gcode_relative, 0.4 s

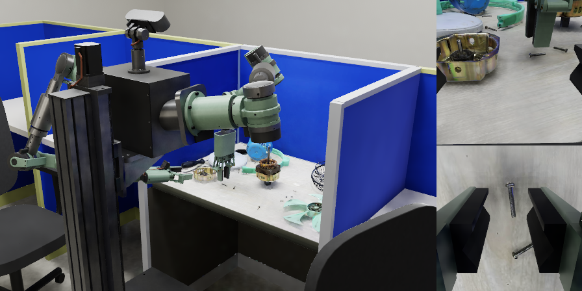R 429 60 42, 0 4 -100, 99 -11 -1, 24. L 297 145 76, 94 -29 -17, -29 -96 1, 73. Camera -1035 -1150 871, 72 61 -34, 65 -76 0

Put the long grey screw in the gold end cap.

T1 G91 G1 X3.0 Y-5.7 Z-16.9 A0.0 B-0.4 C7.5 S24.1
T2 G91 G1 X0.0 Y0.0 Z0.0 A0.0 B0.0 C0.0 S74.5
